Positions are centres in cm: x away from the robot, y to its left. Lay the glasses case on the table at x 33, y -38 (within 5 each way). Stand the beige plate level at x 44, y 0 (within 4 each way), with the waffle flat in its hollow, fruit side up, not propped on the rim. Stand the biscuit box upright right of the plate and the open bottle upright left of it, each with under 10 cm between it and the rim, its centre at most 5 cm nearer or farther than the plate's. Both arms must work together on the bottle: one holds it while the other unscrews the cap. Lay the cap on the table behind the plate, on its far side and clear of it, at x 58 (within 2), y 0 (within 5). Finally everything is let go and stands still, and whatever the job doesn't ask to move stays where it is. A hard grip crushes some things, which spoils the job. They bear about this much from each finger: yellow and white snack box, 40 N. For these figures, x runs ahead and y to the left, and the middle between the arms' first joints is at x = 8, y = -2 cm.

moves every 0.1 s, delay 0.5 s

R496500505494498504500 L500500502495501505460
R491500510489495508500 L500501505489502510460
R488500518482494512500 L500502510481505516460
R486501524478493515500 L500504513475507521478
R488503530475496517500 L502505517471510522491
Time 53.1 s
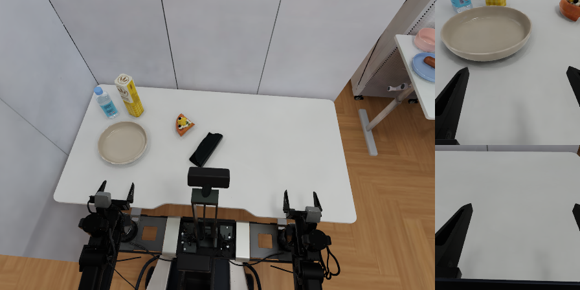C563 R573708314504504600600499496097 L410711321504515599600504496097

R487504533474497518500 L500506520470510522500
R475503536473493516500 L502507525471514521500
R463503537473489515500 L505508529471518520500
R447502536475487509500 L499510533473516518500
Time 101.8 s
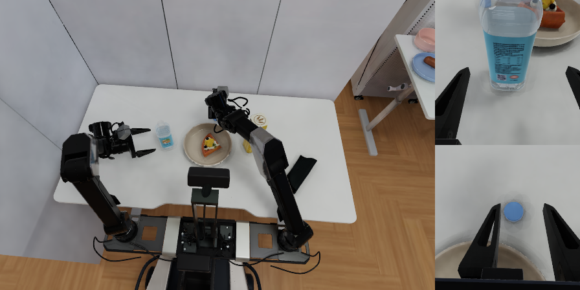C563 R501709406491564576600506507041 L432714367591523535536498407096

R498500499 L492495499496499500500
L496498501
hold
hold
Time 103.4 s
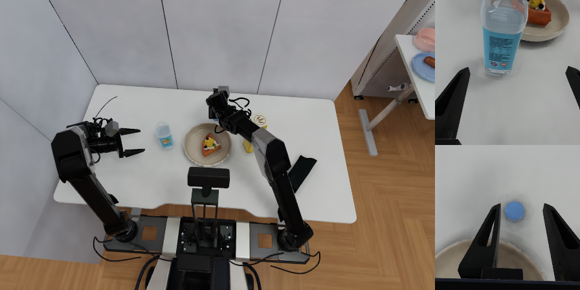C563 R501708405490563577599507508041 L425707363590529533537489408096

hold
hold
hold
hold
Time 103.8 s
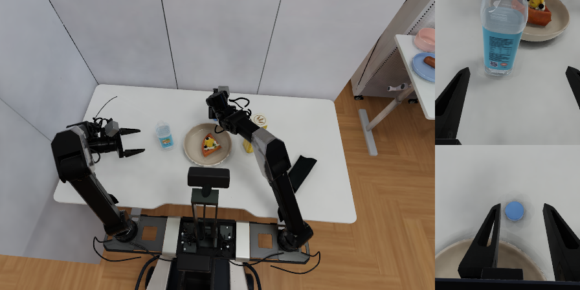C563 R501708405490563577599507508041 L425707363590529533537489408096

done
